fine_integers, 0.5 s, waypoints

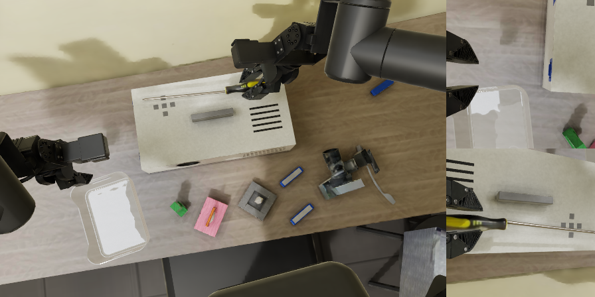R 481 -66 137, -2 42 -91, 100 3 0, 27. L 349 327 122, 1 -10 -99, -100 -6 -1, 32. Camera 202 34 990, 16 -3 -99, -16 -99 0
48078,-6562,13719,-19409,-20075,-4290,2668,34944,32690,12226,22385,-21060,1194,3172

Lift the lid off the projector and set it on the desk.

48491,-10914,17585,-19450,-20488,-4854,0,36725,26004,13072,22204,-21435,916,3200
